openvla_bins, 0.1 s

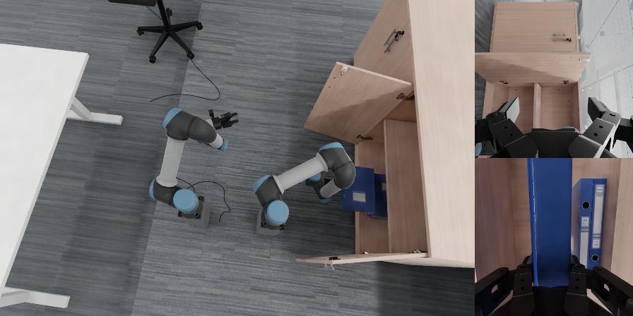R 757 204 1993, 98 17 -6, 0 33 94, 35. L -1 -246 1723, 95 -29 10, 0 -33 -94, 85. Camera 2183, 0 -33 -94

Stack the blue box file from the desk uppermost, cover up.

149 132 131 128 128 128 0 128 128 128 128 128 128 255
